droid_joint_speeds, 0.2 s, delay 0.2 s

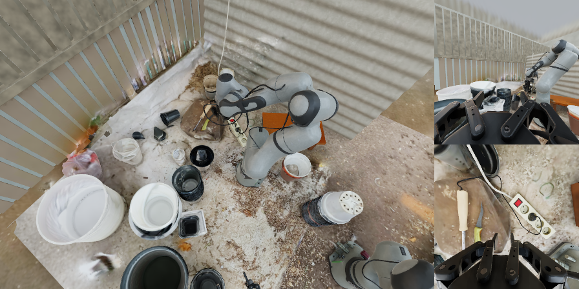R joints -51 -35 -62 -159 -40 133 74, -96 -687 146, 2 0 -100, -46 89 -1, 34. L joints -52 11 39 -122 -96 78 130, 435 -70 426, -32 -94 10, -95 32 1, 88. Camera 416 -161 1224, -31 -34 -89, -74 67 0

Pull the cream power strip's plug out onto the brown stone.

[-0.32, -0.05, -0.38, -0.11, -0.37, 0.07, -0.50, 0.62, 0.00, 0.00, 0.00, 0.00, 0.00, 0.00, 0.00, 0.00]
